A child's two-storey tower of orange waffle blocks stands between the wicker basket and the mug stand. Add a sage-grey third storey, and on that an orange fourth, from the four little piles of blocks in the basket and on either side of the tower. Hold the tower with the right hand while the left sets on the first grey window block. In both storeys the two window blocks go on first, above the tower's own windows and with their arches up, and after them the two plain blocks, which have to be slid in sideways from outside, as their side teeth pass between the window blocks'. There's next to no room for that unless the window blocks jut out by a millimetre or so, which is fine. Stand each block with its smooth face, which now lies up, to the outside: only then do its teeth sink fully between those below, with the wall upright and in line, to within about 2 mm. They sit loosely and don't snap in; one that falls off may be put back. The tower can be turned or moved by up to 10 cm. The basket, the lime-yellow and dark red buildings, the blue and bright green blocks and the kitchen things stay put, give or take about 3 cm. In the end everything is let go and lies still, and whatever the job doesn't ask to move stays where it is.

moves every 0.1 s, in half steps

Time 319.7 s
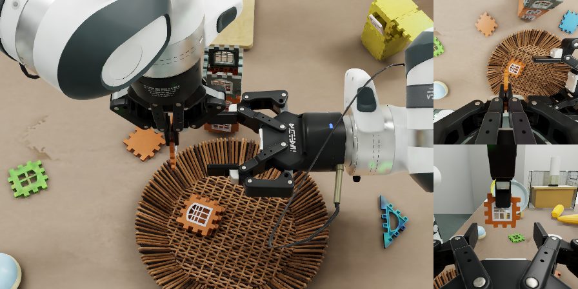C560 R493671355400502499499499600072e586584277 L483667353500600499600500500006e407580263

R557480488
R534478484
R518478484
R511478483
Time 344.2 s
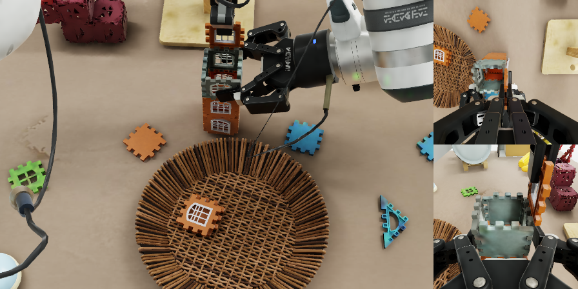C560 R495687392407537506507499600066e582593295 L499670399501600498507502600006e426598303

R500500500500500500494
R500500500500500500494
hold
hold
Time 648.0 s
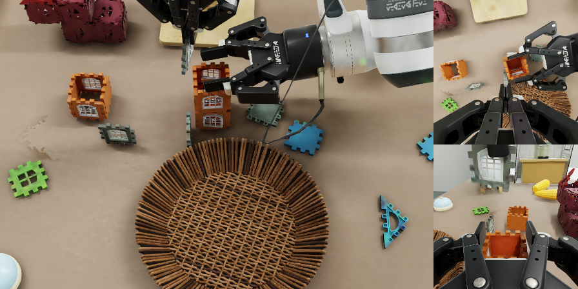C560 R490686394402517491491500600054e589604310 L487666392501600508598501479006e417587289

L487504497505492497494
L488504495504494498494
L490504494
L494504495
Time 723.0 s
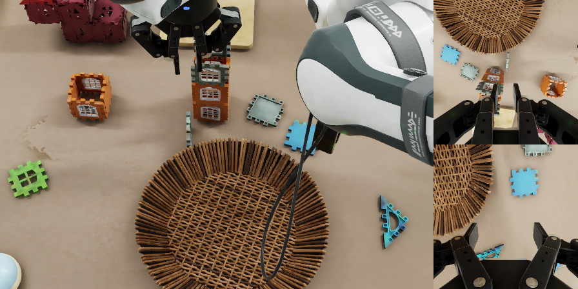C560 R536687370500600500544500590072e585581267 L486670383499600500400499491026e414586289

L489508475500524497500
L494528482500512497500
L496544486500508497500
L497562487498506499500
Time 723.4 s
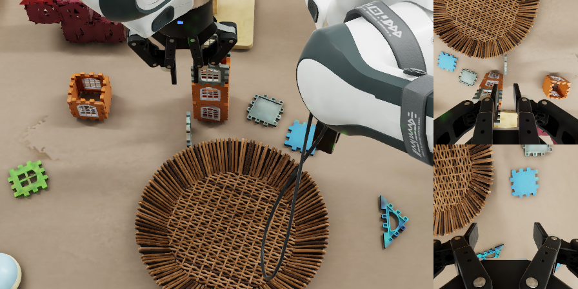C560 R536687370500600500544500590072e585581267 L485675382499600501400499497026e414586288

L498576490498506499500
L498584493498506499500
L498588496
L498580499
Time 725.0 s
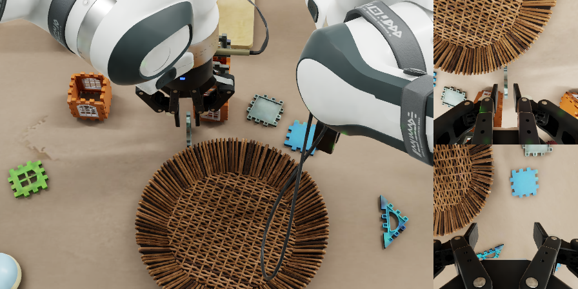C560 R536687370500600500544500590072e585581267 L485699381500600500400500499026e415589294

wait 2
L498504499
L498508499
L498518499
L498524499
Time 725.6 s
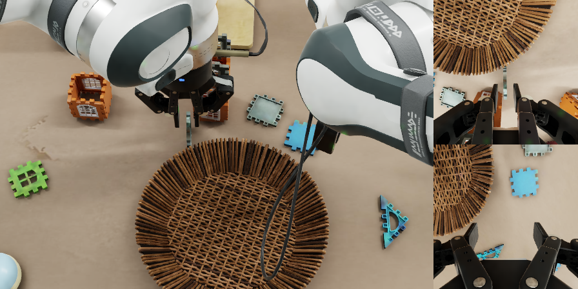C560 R536687370500600500544500590072e585581267 L485700381500600500400500499026e415589294

L501522498
L503522500
L503522500
L504520501
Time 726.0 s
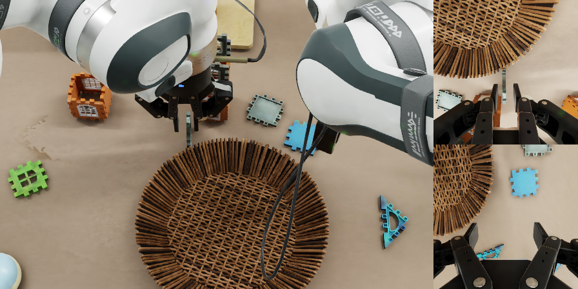C560 R536687370500600500544500590072e585581267 L485703380500600500400500499026e415589295

L504520501
L504520501
L504518501
L503514500
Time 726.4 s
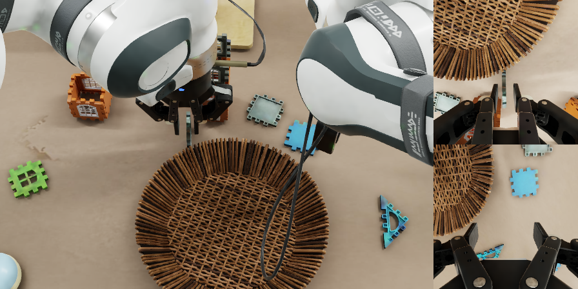C560 R536687370500600500544500590072e585581267 L485705380500600500400500499026e415590296

L503510500
L503506500
L504504501500500500488
L504504501500500500488
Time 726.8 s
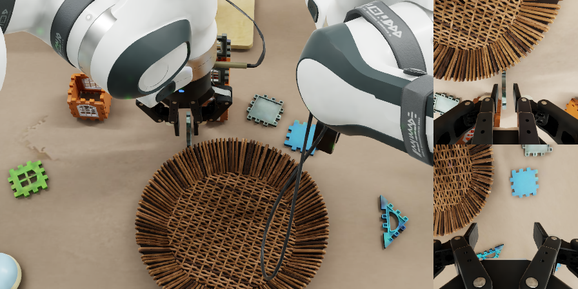C560 R536687370500600500544500590072e585581267 L485705381500600500400500499019e415590296

L503504500500500500489
L503504500
hold
hold
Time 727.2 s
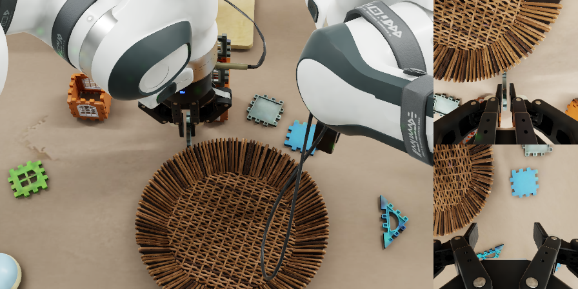C560 R536687370500600500544500590072e585581267 L485706380500600500400500499014e415590297

hold
hold
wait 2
L502498501500500500494
L502498501500500500494
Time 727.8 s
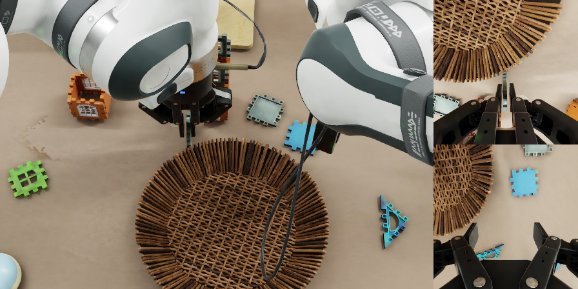C560 R536687370500600500544500590072e585581267 L485706380500600500400500499011e415590297

L502498501500500500495
hold
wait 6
L498502499500500500491
L498502499500500500492
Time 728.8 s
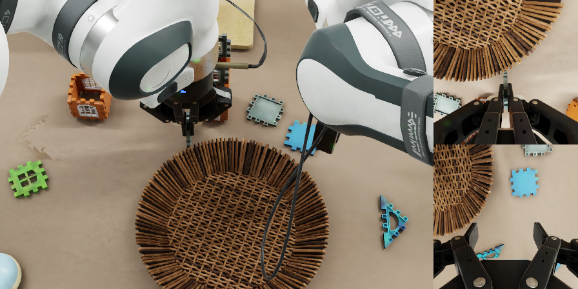C560 R536687370500600500544500590072e585581267 L485706381500600500400500499007e415590297

L498502499500500500492
L498502499500500500494
L498502499500500500494
L498502499500500500494
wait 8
L498494499
L498488499
L498470499
L498452499
L500422497
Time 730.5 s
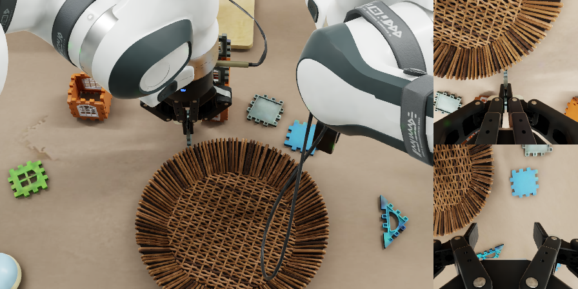C560 R536687370500600500544500590072e585581267 L485704381500600501400500499006e415590296

L498396496
L498372490
L500358484
L500354482493504499494
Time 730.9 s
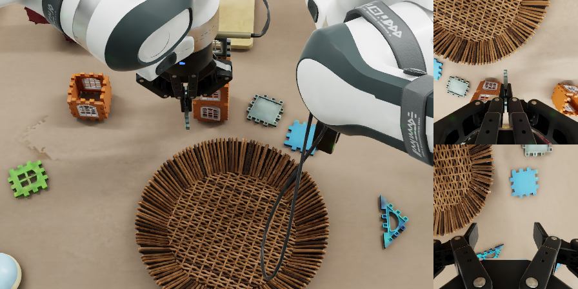C560 R536687370500600500544500590072e585581267 L485689382499600503400499497006e414587290

L500354482493504499494
L500366482494506498494
L501380483494506498494
L503408484493504496494
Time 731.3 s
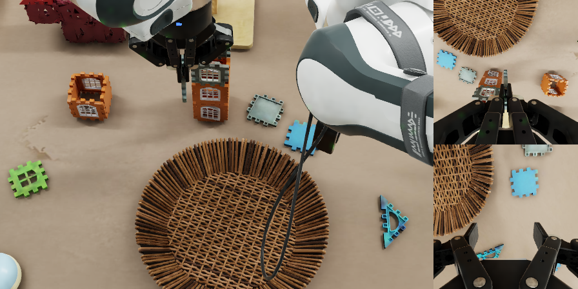C560 R536687370500600500544500590072e585581267 L485671382499600504400499496006e414585285

L503430484491502498494
L509456489491484498494
L514474493493464496494
L523482501493432496494
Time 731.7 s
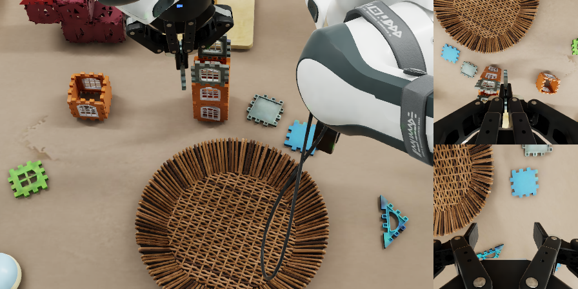C560 R536687370500600500544500590072e585581267 L485666382498600504401499485006e414585285

L530488507493406496494
L537490512493388496494
L540492518494378498494
L539492522496374499494
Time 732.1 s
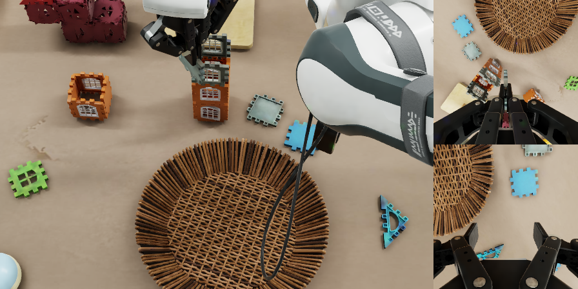C560 R536687370500600500544500590072e585581267 L489665384500600503425501434006e415586288

L538492524494372501494
L538490524494370501494
L536490525494370501494
L536490525497368500494
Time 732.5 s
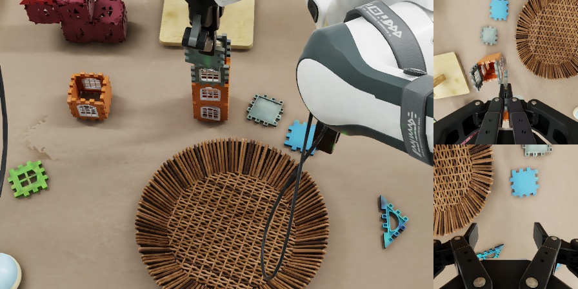C560 R536687370500600500544500590072e585581267 L493666387499600502482502402006e418589293

L536490525497368500494
L536490525497368500494
L535490524497370500494
L536490525497370500494
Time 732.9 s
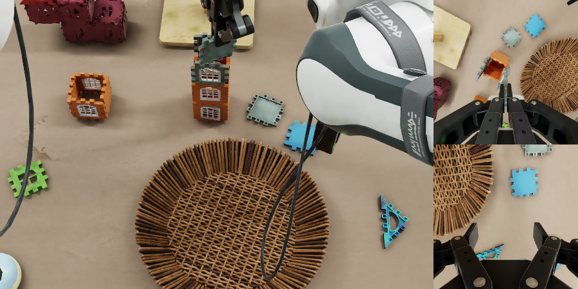C560 R536687370500600500544500590072e585581267 L498666391498600503548503412006e422593298

L536490525497370500494
L538490524497372500494
L538490524497374500494
L536490519496392499494
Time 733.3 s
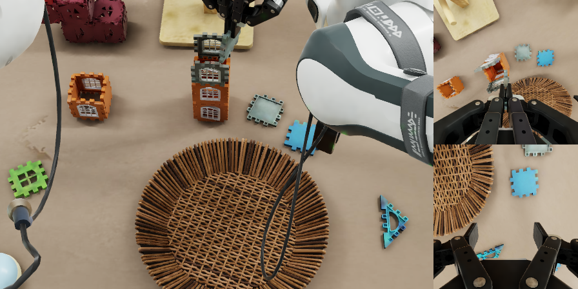C560 R536687370500600500544500590072e585581267 L502666395496600503591505460006e427597301

L534490518497410497494
L529496512495440496494
L525500508494464498494
L520516501493482496494
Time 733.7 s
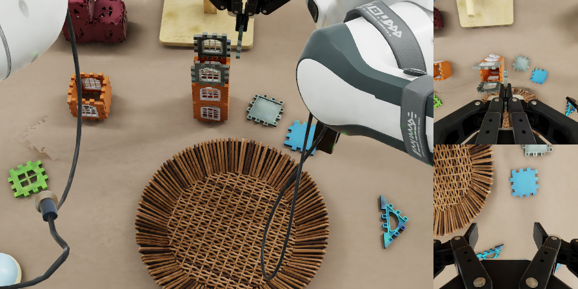C560 R536687370500600500544500590072e585581267 L505667398495600503599505490006e430600304

L515528497493492496494
L512544495493496496494
L511554496495498496494
L511556496497500495494
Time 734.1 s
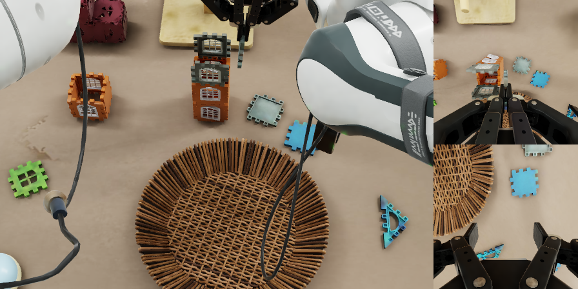C560 R536687370500600500544500590072e585581267 L505673398495600501600506493006e431602306

L508554494
L502542494
L498530493
L494516495
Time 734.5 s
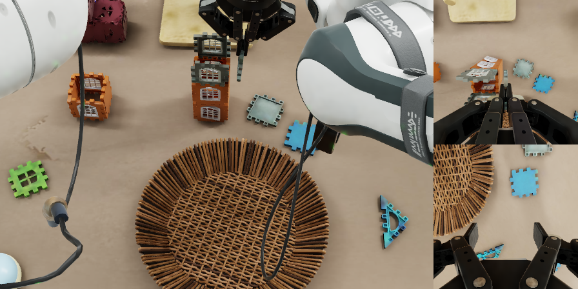C560 R536687370500600500544500590072e585581267 L505681398494600501600506493006e431602306

L491506495
L492498494497500495494
L492492491497500495494
L495490491497502495494
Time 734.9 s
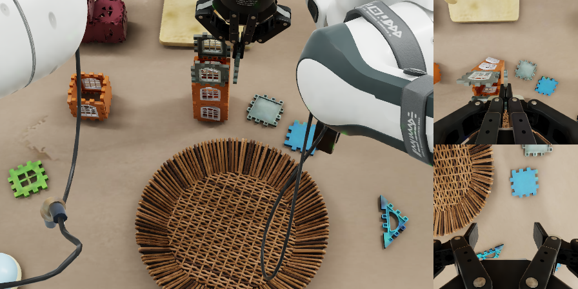C560 R536687370500600500544500590072e585581267 L503683399494600501600506493006e431602306

L498488490497502495494
L499488489497502495494
L499488489497502495494
L499488489497502495494
L501488490497502495494
L499492492497502495494
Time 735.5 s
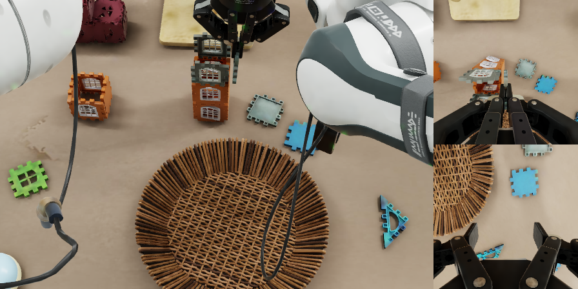C560 R536687370500600500544500590072e585581267 L503681398495600500600505494006e430601306

L499496494
hold
L504502498
L506504499
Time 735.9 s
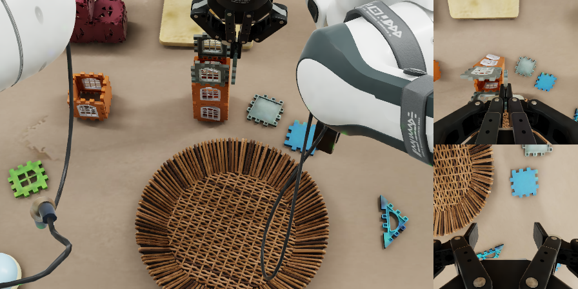C560 R536687370500600500544500590072e585581267 L503681397497600499600503493006e429600305

L504502501
L503502503
hold
hold
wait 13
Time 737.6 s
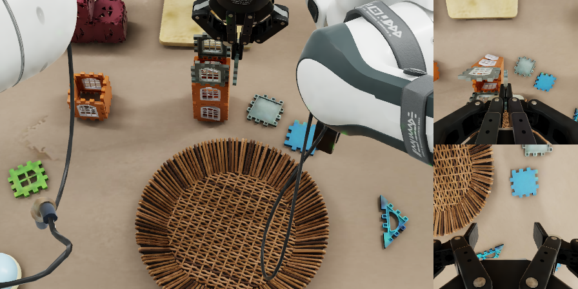C560 R536687370500600500544500590072e585581267 L503681397497600499600503493006e429601305

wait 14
L498498499
L496498499
L496498499
L493498499
L493498499
L490498499
L490498499
L493498499
L493498499
L493498499
L494498498
L494498498
L494498498
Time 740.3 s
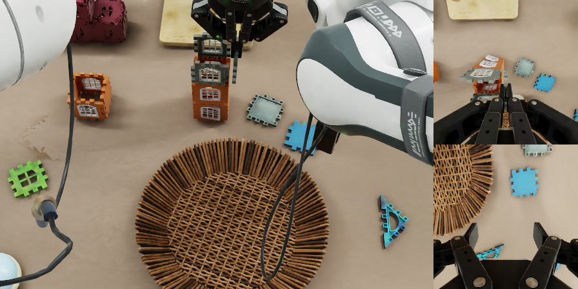C560 R536687370500600500544500590072e585581267 L503681398497600499600503493006e429601306

L495498496
L495498496
L495498496
L497498497
L497498497
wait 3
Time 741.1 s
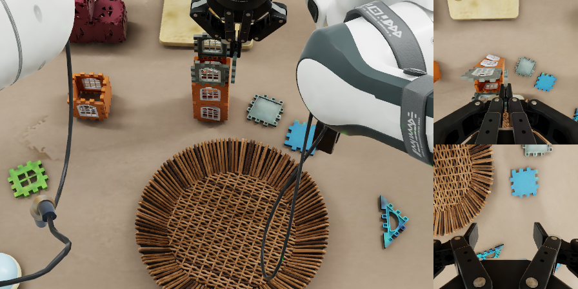C560 R536687370500600500544500590072e585581267 L502681398497600499600503493006e429601305

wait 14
L500502503
hold
hold
hold
hold
hold
hold
hold
hold
hold
hold
hold
hold
hold
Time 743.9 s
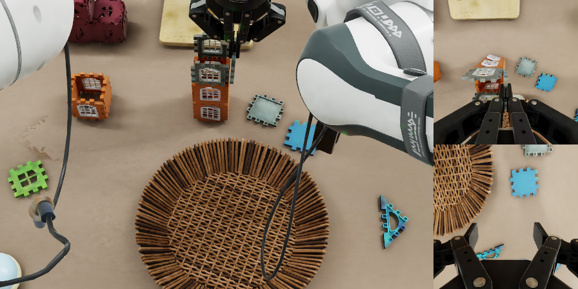C560 R536687370500600500544500590072e585581267 L502681398497600500600503493006e429600305

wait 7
L500502500
L498502499
L497500500
L496500499
L494498501
L496498499
L496498499
L496498499
L496498499
L497498497
L497498497
L498498496
L498496496
L498496496
L500496497
hold
